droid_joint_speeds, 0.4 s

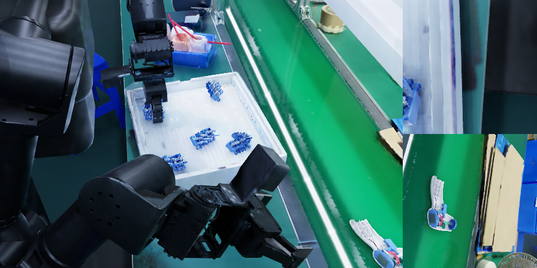R joints 21 -8 -24 -153 13 71 50, 367 -325 206, 81 22 -54, 27 -96 1, 107. L joints -77 64 -129 -141 -46 3 -66, 179 182 46, -1 0 -100, -6 100 0, 0. Camera 161 -708 780, 11 73 -67, 99 -16 -1

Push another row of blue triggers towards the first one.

[0.00, 0.00, 0.00, 0.00, 0.00, 0.00, 0.00, 0.00, -0.07, 0.01, 0.06, -0.12, 0.10, 0.02, -0.11, 1.00]
